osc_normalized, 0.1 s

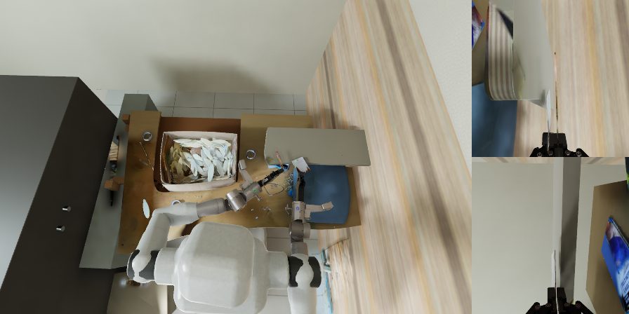R 395 -329 171, 100 -9 0, 0 0 -100, 2. L 400 -238 190, 59 -80 -8, 3 -8 100, 0. Camera 63 -46 1204, 36 2 -93, 4 -100 -1

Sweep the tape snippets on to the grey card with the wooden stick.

[-0.007, 0.000, 0.002, 0.000, 0.000, 0.000, 1.00, -0.007, 0.004, 0.005, 0.000, 0.000, 0.000, 1.00]
